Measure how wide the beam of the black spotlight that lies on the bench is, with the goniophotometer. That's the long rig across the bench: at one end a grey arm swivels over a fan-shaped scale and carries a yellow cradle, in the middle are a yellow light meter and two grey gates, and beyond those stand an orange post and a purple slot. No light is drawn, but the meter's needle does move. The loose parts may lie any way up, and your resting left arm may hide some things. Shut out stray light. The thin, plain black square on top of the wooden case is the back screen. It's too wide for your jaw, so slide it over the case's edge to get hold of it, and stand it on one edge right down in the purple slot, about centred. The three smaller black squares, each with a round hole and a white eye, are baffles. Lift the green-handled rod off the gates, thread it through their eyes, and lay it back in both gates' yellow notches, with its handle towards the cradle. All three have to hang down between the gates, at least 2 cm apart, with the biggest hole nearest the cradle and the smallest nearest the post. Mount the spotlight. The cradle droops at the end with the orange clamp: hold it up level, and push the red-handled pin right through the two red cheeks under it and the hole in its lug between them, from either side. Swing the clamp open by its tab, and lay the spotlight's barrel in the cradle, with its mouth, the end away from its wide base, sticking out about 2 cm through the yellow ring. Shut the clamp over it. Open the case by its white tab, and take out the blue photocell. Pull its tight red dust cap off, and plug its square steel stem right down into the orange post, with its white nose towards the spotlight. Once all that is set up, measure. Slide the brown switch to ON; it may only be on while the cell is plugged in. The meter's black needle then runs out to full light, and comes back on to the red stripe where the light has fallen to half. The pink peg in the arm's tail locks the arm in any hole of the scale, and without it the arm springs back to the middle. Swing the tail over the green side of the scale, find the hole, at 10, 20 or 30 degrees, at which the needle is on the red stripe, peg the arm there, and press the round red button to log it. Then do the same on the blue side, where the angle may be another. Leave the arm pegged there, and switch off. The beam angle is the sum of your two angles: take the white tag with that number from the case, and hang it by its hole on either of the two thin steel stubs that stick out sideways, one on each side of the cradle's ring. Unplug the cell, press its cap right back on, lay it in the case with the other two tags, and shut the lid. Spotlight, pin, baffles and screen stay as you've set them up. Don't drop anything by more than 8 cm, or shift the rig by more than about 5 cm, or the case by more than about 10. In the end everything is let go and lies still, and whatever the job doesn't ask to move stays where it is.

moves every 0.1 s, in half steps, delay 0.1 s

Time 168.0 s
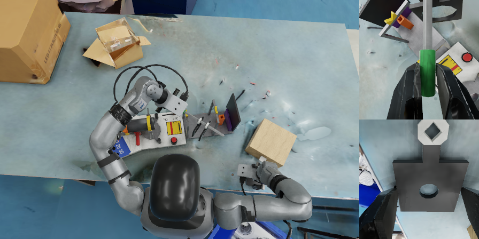C567 R582745286508600498524500597065e581662260 L504685338556583499448535422016e447657303

R502502500502500498460
R502502500502500498460
hold
hold
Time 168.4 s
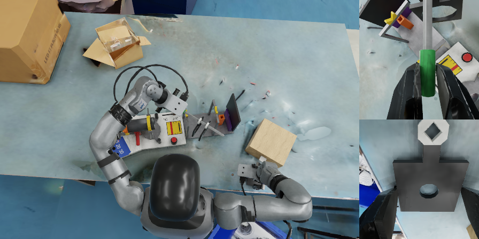C567 R582745287508600499524499597065e581661259 L504685338556583499448535422016e447657303

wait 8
R500480500
R498458500500500502490
R478432498508502519490
R462418498514504537490
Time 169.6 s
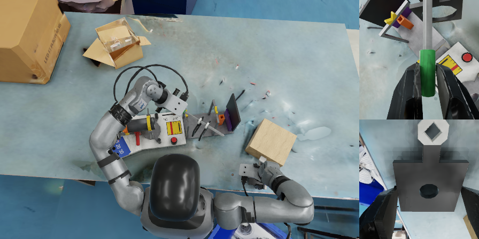C567 R583739287508600501525497597065e579657255 L504685338556583499448535422016e447657303

R432406502522508560490
R413400510527508574490
R415398518531512575490
R412404524532512579490
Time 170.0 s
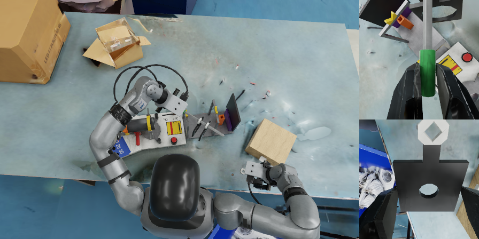C567 R572721287473595516532493594065e576650246 L504685338556583499448535422016e447657303

R417412534532512579490
R423416539531514577490
R428426549531516577490
R431432555531516577490
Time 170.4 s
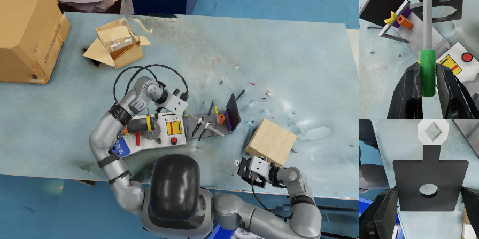C567 R558707293437570534541493591065e576650243 L504685338556583499448535422016e447657303

R436442562531516575490e525538526
R442450566531518573490e526544542
R454464563526518566490
R465476558522518558490
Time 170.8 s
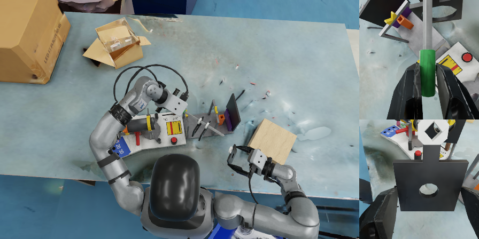C567 R546700303417530547548498587065e579657250 L504685338556583499448535422016e447657303

R480480548518516542490
R490484539515514531490
R500490522509510515490
R503492512505506508490
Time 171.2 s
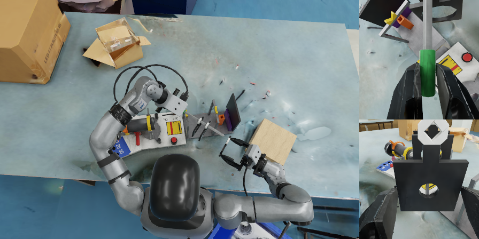C567 R542698310416509553553502585065e581662258 L504685338556583499448535422016e447657303

R507494505
R504496504
R504496504
R502496504
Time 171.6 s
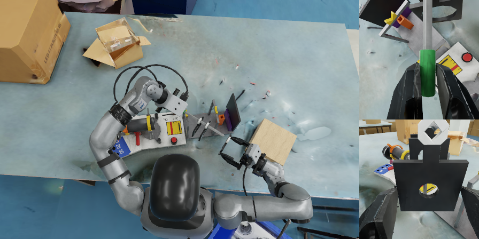C567 R542698310416508554554501584065e581662260 L504685338556583499448535422016e447657303

R502498504
R502498504
R502498502
hold
R502496502
R502496502
R502496502
R502498502
R497496510504502502490
R490494519506500501490
R489496515
R495494509
R498496502
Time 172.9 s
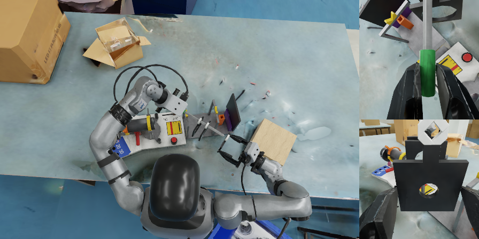C567 R541697312416506555555500584065e581663261 L504685338556583499448535422016e447657303

R498496502
R498496502
R498496502
R498498502
R498498502
R498496502
R498496500
R498496500
R498496500
R498496500
R496496500
R494496501
R494496501
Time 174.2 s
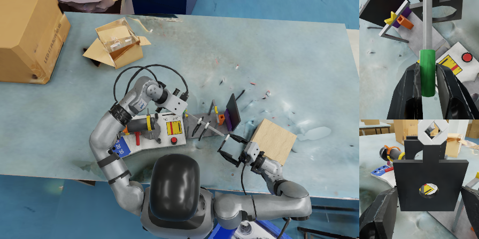C567 R541697312417507555555500584065e581663261 L504685338556583499448535422016e447657303

R494496501
R490496505
R485496507
R479496510
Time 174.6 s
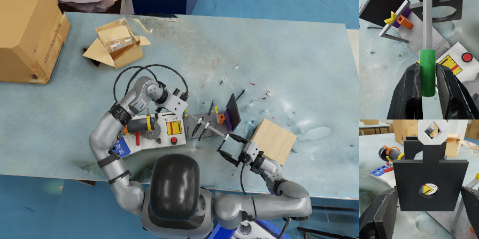C567 R540697313417507555555499583065e581663261 L504685338556583499448535422016e447657303

R477498510
R477498510
R477498510
R484496506
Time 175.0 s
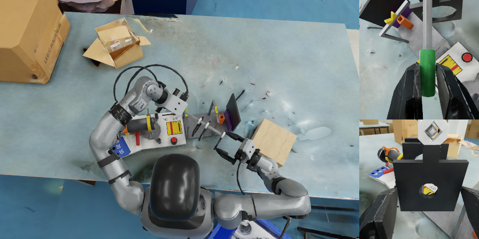C567 R537697315417507555555500583065e581663262 L504685338556583499448535422016e447657303

R490496503
R494496501
R494496501
R494496501
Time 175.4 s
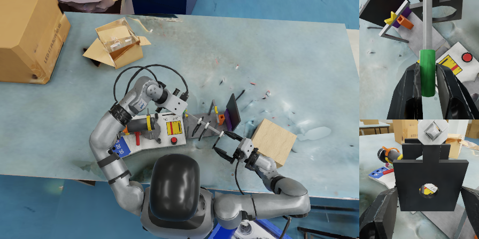C567 R537697315417507555555500583065e581663263 L504685338556583499448535422016e447657303

R494496501
R494496501
R494496501
R494496501
R496496500
R496496498
hold
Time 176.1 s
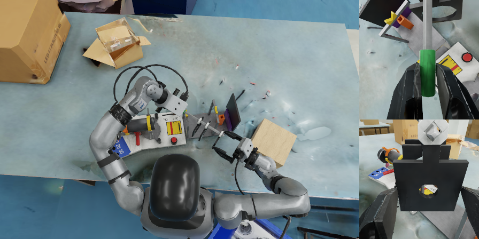C567 R536697316417507555555500584065e581664263 L504685338556583499448535422016e447657303

hold
hold
hold
R489498507
R477498516500500502490
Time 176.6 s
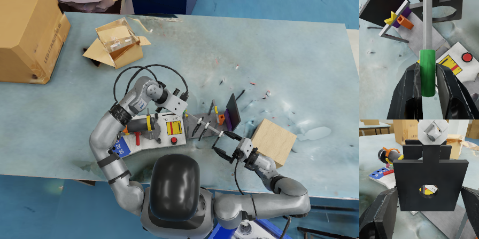C567 R536697316417506555555500583065e581664263 L504685338557583499448535422016e447657303

R469498517
R471498515
R483500510
R490500505
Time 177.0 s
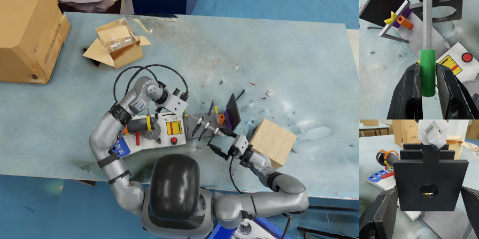C567 R531697319417506555555500583065e580664265 L504685338557582499448535422016e447657303

hold
hold
hold
R498500500500500500516
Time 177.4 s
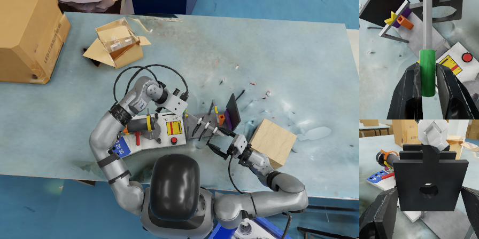C567 R531697319417506555555500583065e580664266 L504685338557582499448535422016e447657303

R500500500500500500516
R500500498500498500513
R500500500
R517498490
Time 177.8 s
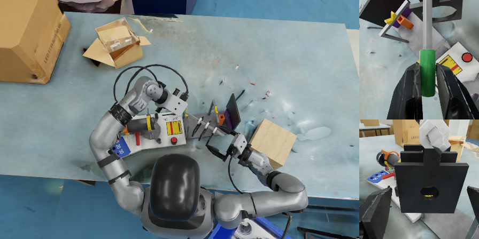C567 R531697318416506554554500584079e580664265 L504685338557582499448535422016e447657303

R534498481
R553498471498506498500
R561502464496510498500
R559504462495526490496
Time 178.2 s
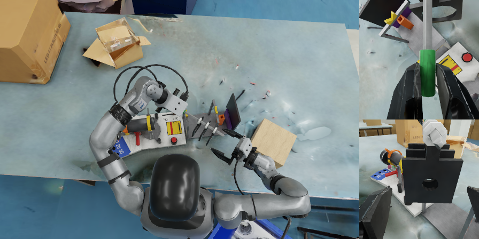C567 R538696314417507555555499584079e580662260 L504685338557582499448535422016e447657303

R553508463493542485500
R548512453492556483491 L500508480500488500490
R547520449491564489493 L498518458500478500490
R555530449492570497488 L500530432500464498490
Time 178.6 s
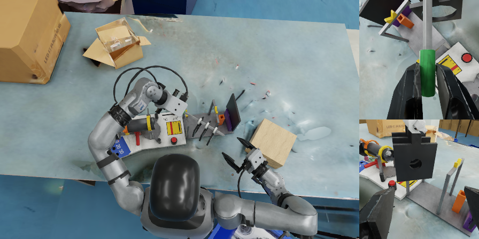C567 R549697308440516579579494561070e580658249 L503686336557582503454535419016e445656301

R564536450494574503491 L503538421498456500490
R570552451495574507487 L501548426496452502490
R576566451493576511491 L498548440498450502490
R582592452487578513489 L496546462500448500490
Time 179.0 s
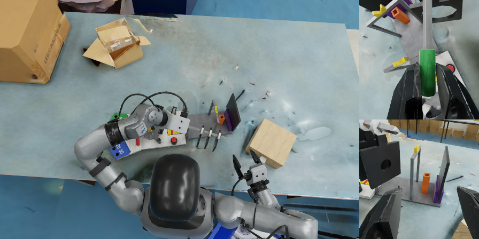C567 R560700304479508597597493522054e579663242 L504692324555581519478536409016e439654296

R588612451481582516493 L496544478500448500490
R579632460475576514500 L496538498500452500490
R572632475477570510500 L497534514500454500490
R565620486480562506500 L494524541500468500490
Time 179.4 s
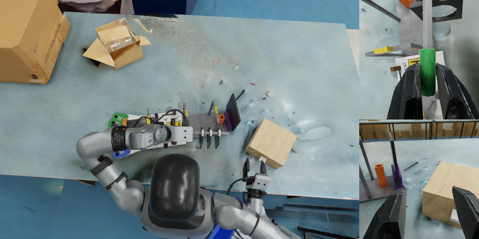C567 R576715301527509596596502473047e576680232 L504699322547581535505537407016e441654297

R553604491482552504500 L488518561498480500490
R537582490484538502500 L486506580500490500490
R527562491486526499500 L488502584504494500490
R513538491488512499500 L491500577
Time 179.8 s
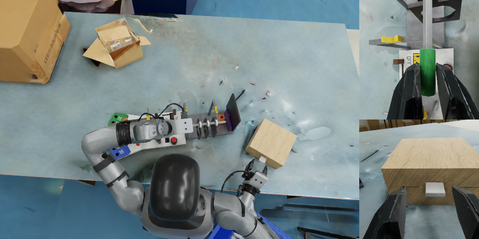C567 R584729302552513584585502447047e572694230 L502701332544582536512534407016e444655300

R503522490490504499500 L491500569
R497512490492500501500 L492500559
R497510492 L493500551
R495508492 L495500533
